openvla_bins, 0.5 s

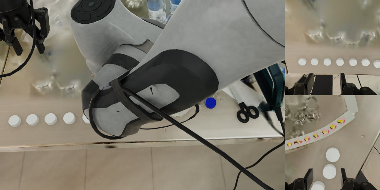R -36 31 720, 11 45 89, 42 79 -45, 52. L -257 -104 654, 10 68 72, 99 -6 -9, 50. Camera 700, -10 -47 -88

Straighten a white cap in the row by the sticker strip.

128 128 128 128 128 127 149 128 128 128 128 128 128 143
